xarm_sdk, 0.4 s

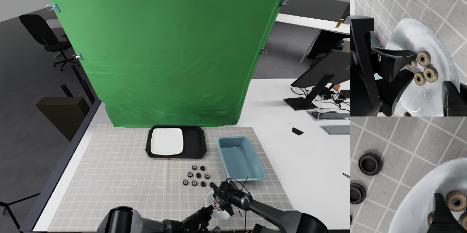R 153 -194 71, 7 -15 -99, -90 -44 1, 29. L 106 -123 82, 40 -63 -67, -37 55 -75, 3. Camera -48 33 923, 69 1 -72, 0 -100 -2
right.set_servo_cartesian([153.4, -193.6, 70.6, 179.6, -9.4, -64.1])
right.set_gripper_position(247)
left.set_servo_cartesian([106.2, -123.0, 82.2, -131.8, -1.0, -147.0])
left.set_gripper_position(29)

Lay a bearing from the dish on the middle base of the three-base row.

right.set_servo_cartesian([151.7, -195.0, 65.2, 179.5, -9.4, -64.5])
right.set_gripper_position(223)
left.set_servo_cartesian([106.4, -123.1, 82.2, -131.8, -1.0, -147.0])
left.set_gripper_position(0)
